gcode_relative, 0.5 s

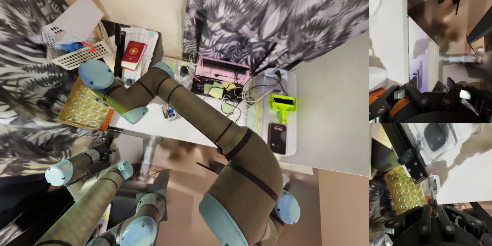R 564 417 161, 10 36 -93, -57 -74 -35, 11. L 387 498 -3, 35 -13 -93, -87 32 -37, 87. Camera 320 119 720, 18 -10 -98, -15 -99 7

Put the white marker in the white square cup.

T1 G91 G1 X2.9 Y0.7 Z-25.9 A0.6 B-0.3 C-0.1 S0.2
T2 G91 G1 X0.0 Y0.0 Z0.0 A0.0 B0.0 C0.0 S87.4
